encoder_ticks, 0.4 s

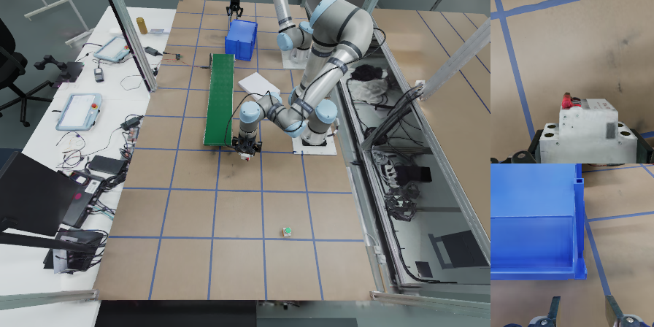R joints 32 -47 73 -73 -62 208, 511 -704 87, 7 76 -65, 99 -11 -3, 44. L joints -47 -91 -125 -54 89 -36, 400 563 121, 0 -1 -100, 98 -19 0, 77. Camera 437 1127 1035, -3 -48 -88, -100 -1 4
2410,1514,2876,1217,1340,4419,44,1513,1018,625,1432,3066,1634,77

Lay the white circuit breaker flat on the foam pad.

2410,1514,2876,1217,1340,4419,44,1512,1023,630,1425,3066,1634,36
